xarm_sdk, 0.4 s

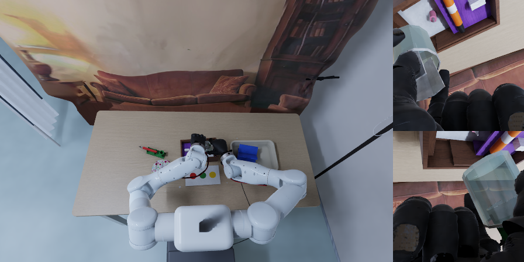R 496 -84 152, 23 78 -59, -97 20 -11, 55, tips -7 -110 196, 0 -178 198, -5 -135 119, 4 -134 105, 26 -135 103. L 488 -31 207, 8 -41 -91, 99 13 3, 35, tips 12 128 194, 17 176 191, -2 143 106, 14 142 90, 39 133 86. Camera -103 27 1410, 50 -2 -87, -4 -100 0
right.set_servo_cartesian([496.4, -84.1, 151.8, -169.5, 53.4, -93.4])
right.set_gripper_position(516)
right.move_thumb(-7.5, -110.2, 196.3)
right.move_index(0.1, -177.8, 197.5)
right.move_middle(-5.5, -135.5, 118.8)
right.move_ring(4.1, -134.5, 104.9)
right.move_little(25.6, -135.2, 102.7)
left.set_servo_cartesian([488.4, -31.3, 206.9, 178.4, 24.3, 96.9])
left.set_gripper_position(316)
left.move_thumb(11.5, 128.2, 194.2)
left.move_index(16.7, 175.8, 190.6)
left.move_middle(-1.5, 142.6, 105.9)
left.move_ring(14.1, 142.4, 90.0)
left.move_little(39.4, 133.2, 85.9)

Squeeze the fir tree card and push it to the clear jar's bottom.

right.set_servo_cartesian([496.6, -84.4, 152.0, -169.4, 53.4, -93.3])
right.set_gripper_position(397)
right.move_index(-0.1, -178.1, 197.7)
right.move_middle(-5.6, -135.5, 118.7)
left.set_servo_cartesian([489.3, -34.4, 192.5, 178.3, 23.3, 96.9])
left.set_gripper_position(271)
left.move_thumb(11.2, 128.4, 194.2)
left.move_index(16.3, 176.5, 190.9)
